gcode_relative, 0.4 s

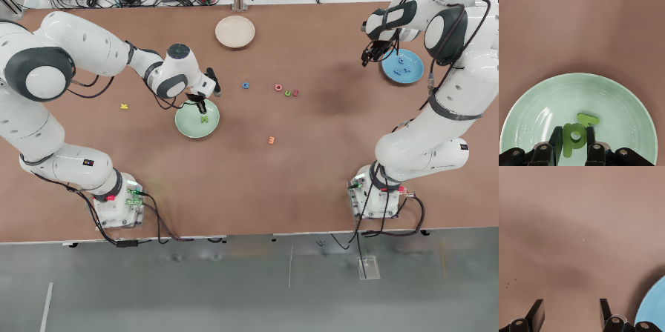R 546 -586 84, -4 1 -100, 42 -91 -2, 55. L 330 178 76, 0 -8 -100, -94 -33 2, 23. Camera -279 -1 1122, 31 -1 -95, -3 -100 0

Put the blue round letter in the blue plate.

T1 G91 G1 X-9.5 Y115.6 Z-2.3 A-0.1 B-0.3 C6.7 S55.0
T2 G91 G1 X-17.9 Y39.0 Z-20.2 A0.1 B-0.1 C3.7 S0.2
